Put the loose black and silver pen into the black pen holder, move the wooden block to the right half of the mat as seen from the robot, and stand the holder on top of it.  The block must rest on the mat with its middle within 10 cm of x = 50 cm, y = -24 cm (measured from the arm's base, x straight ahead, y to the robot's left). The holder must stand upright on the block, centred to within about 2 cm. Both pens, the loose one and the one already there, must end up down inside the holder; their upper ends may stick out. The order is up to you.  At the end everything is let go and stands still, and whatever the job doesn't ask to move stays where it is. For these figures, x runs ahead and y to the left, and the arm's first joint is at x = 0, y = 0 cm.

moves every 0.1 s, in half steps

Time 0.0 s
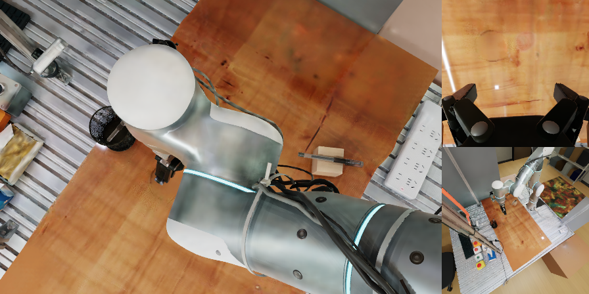C580 R483725286501600500444501417093e574574233

R518508505499496497500e502500501
R567526516500488491500e507500499
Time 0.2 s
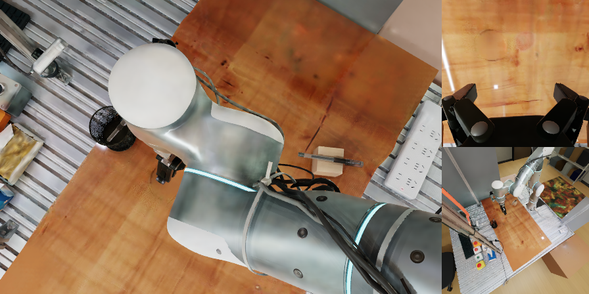C580 R484726286502600500447502415093e575574233

R632550529500478479500e513498498
R692570527496472470500e517498498
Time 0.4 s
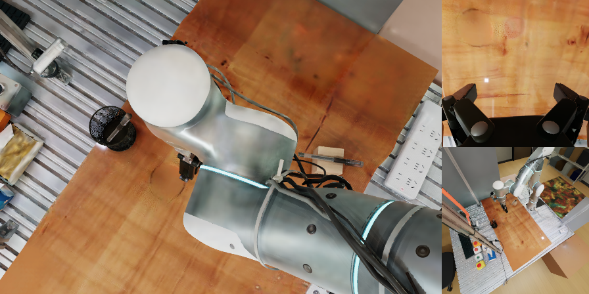C580 R497731289509600501457505410093e576573233

R728574520490470467500e520498497
R739570505486468467500e523496495
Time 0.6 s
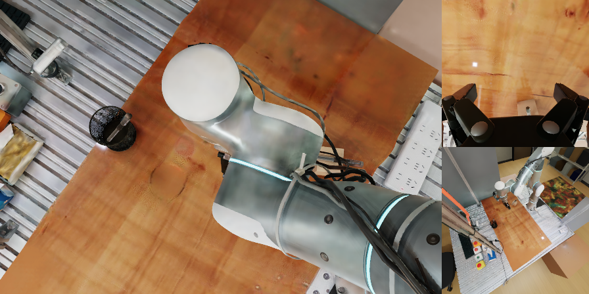C580 R518737292520598500471506405093e578573233

R724560490484472471500e522498494
R682544479484480475500e518498496
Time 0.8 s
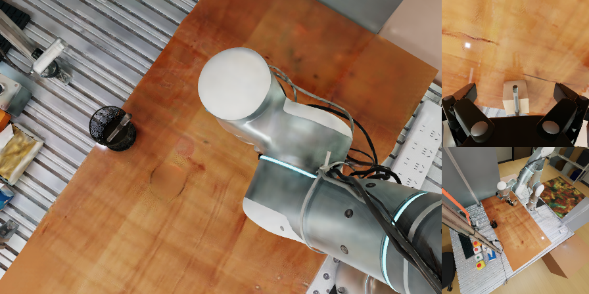C580 R538742291529596497481503402093e579573232

R622528477488488484500e513498498
R554512488495496493500e506500497
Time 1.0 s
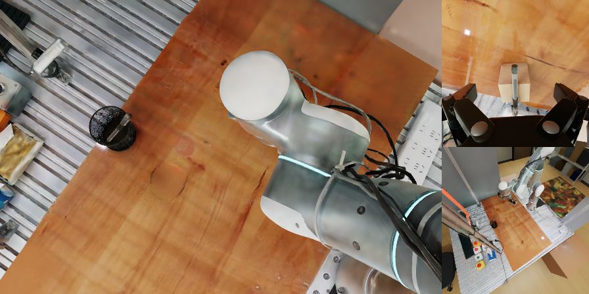C580 R548745289534594495484500401093e580573232

R515502497
hold
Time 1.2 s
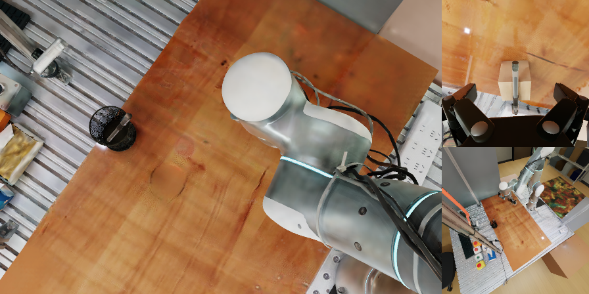C580 R549745289534594495485500401093e580573232

hold
hold
R502512501502500501460
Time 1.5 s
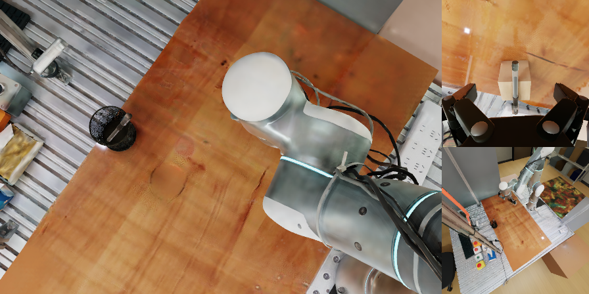C580 R549745289534594495485501401093e580573232

R504524500502500501460
R512532495498500499460
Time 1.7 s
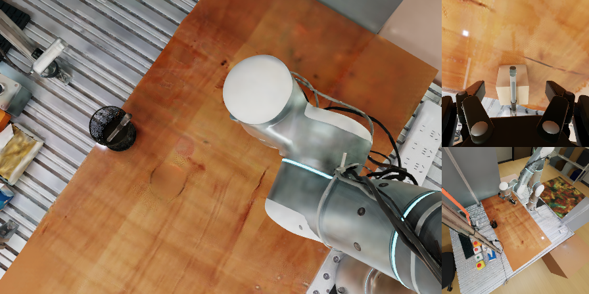C580 R548747289533594496485501401067e579573233

R517534493496500498460
R514524496499500497473
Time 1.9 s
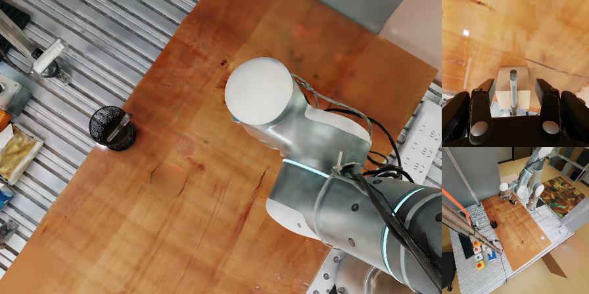C580 R549750289533594496485501401045e577574235

R512518495499500497478
R507518495498500499493
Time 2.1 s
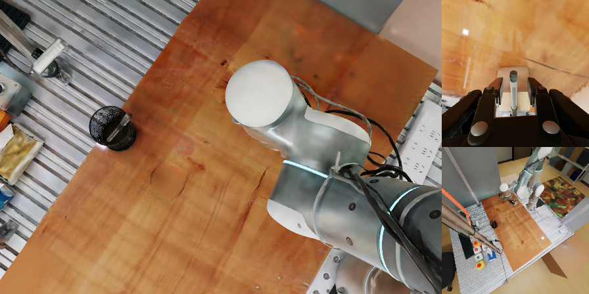C580 R550751289534594496485501401031e576574236

R506514497498500499469
R509510496498500499470
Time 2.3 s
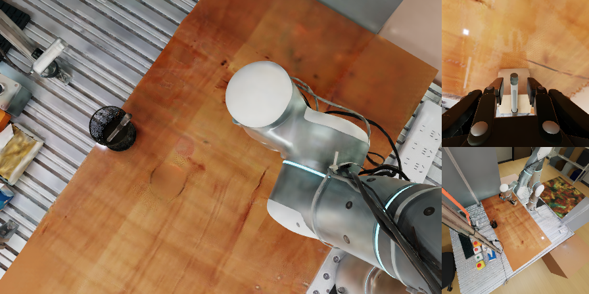C580 R550752289534594495485501401022e575574236

R505506498500500500470
R505504498500500500487
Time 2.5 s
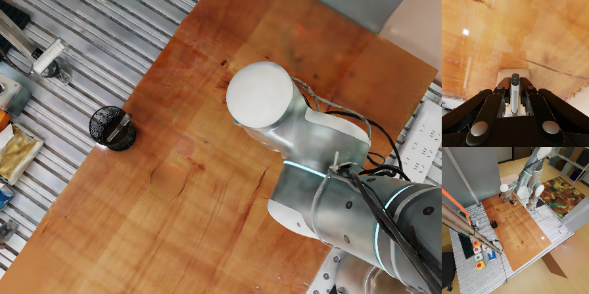C580 R550752289534594496485501401010e575574236

R505504498500500500490
R505502498498500499490
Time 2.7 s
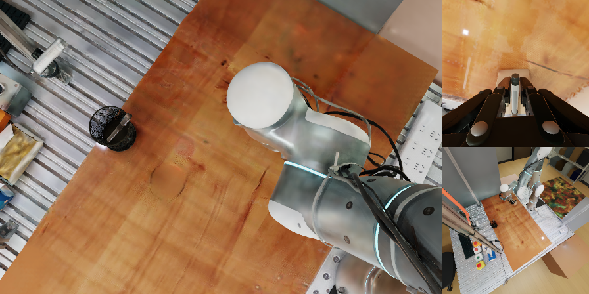C580 R550753289533594496486501401010e575574236

R501492498498502499490
R496480500
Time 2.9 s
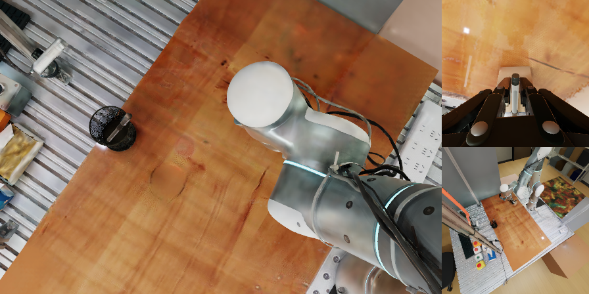C580 R551752288535594494485500401010e575574236

R489482503
R483480507502486501490
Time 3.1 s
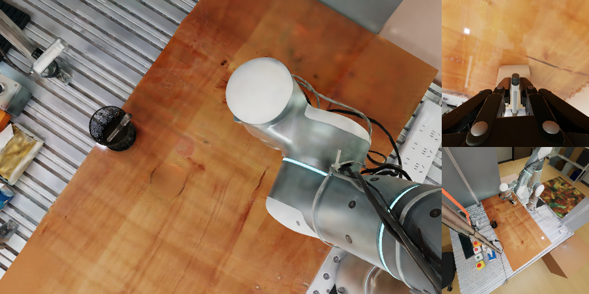C580 R550750289535594495486500401010e577574235

R485476503502470501490
R487482500502478501490
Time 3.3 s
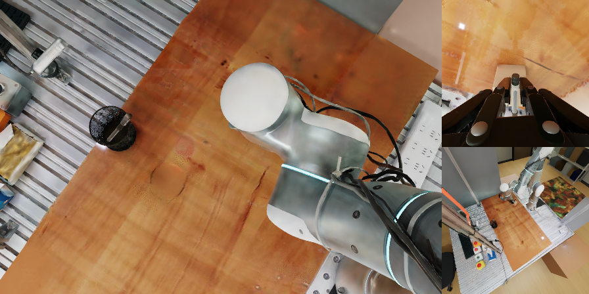C580 R549748290534594499495501400010e579573233

R491482495500480500490
R492478498500472500490
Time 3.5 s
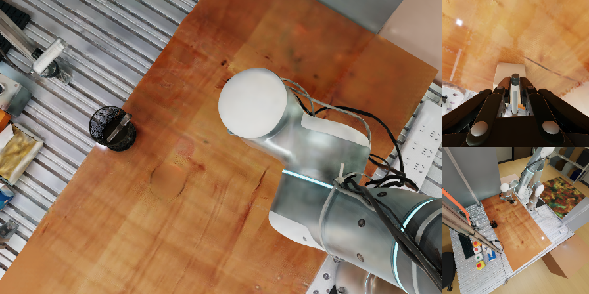C580 R548746290535594501503500400010e581573232

R491482500499480502490
R492482498500480500490
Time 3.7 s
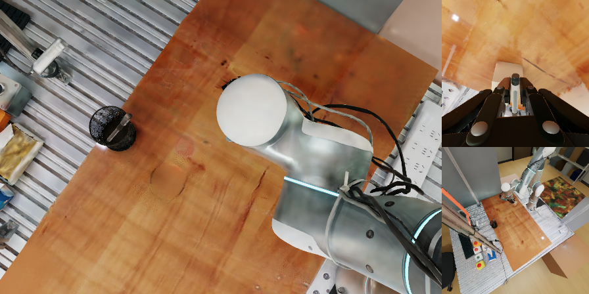C580 R548744290534594504510500401010e583573230

R491478500500472500490
R489482499502478501490
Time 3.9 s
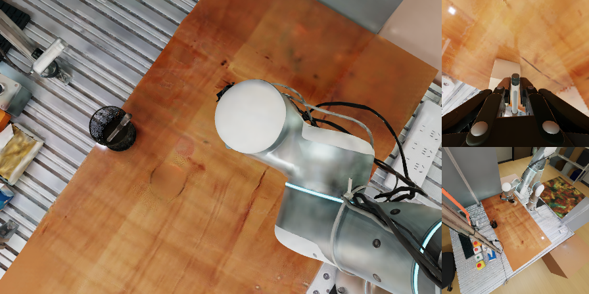C580 R546742290534594507519500402010e585572228

R496494495502494501490
R502500496
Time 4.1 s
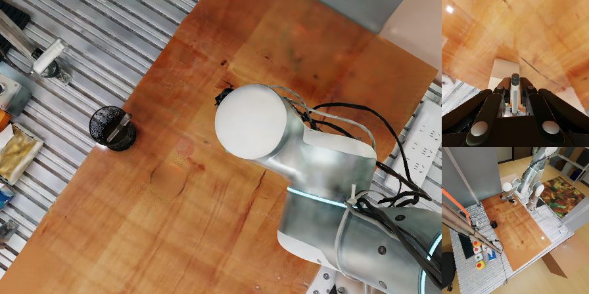C580 R546742290533594508521501402010e587572227

hold
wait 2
R482500499498498504490e494500503
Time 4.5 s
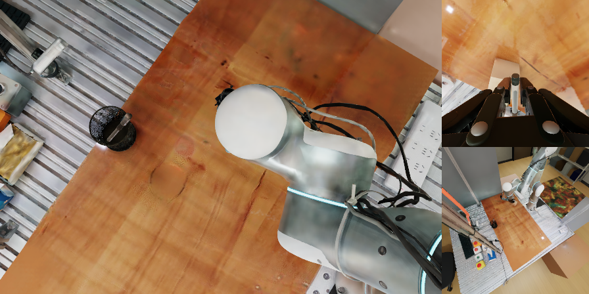C580 R546742290533594508521501402010e586572228

R428500502494498515490e482502513
R353496506489496528490e462504527
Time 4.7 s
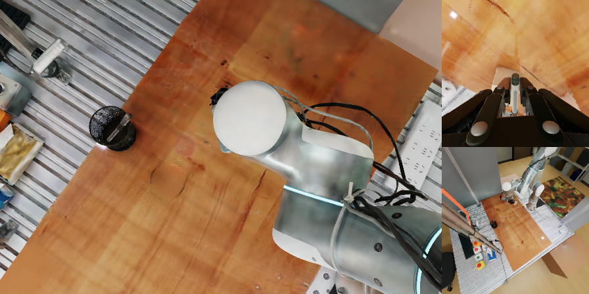C580 R538742289527596505522499403010e585572229

R277484513486494542490e447508544
R213468512486492556490e438514560
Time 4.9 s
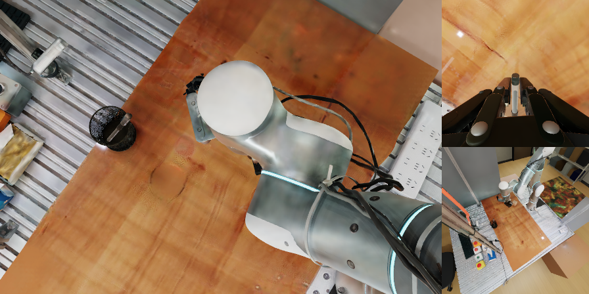C580 R516741289512599500525497403010e580573233

R168446511482492566490e437520573
R284458508489496542490e459514550
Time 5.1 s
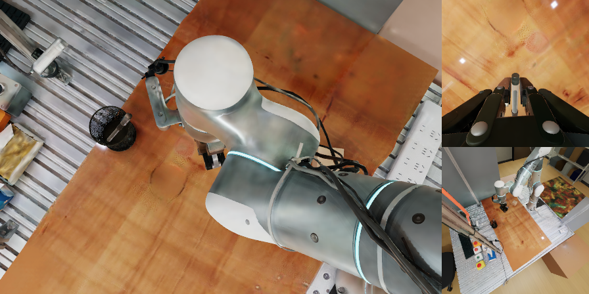C580 R488736290492600495528497404010e575575239

R278438511488500548490e462518557
R228406511482500566490e463526573
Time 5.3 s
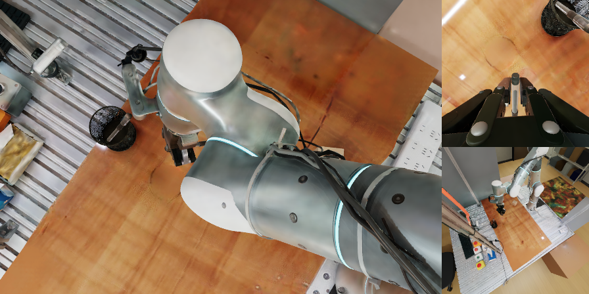C580 R468731290475596490529497404010e572576243

R298422520490502547490e471522557
R307402529490506547490e476524560
